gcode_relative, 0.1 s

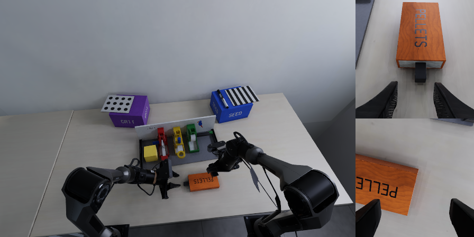R 227 -167 81, -2 12 -99, 28 -95 -12, 76. L 206 34 55, 6 -77 -64, -100 -7 -1, 41. Camera -77 17 874, 62 -1 -79, -6 -100 -3

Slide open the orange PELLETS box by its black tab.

T1 G91 G1 X-4.3 Y-1.1 Z-1.0 A1.0 B2.0 C-6.5 S82.5
T2 G91 G1 X-0.3 Y0.1 Z-0.1 A0.0 B0.0 C0.0 S41.9
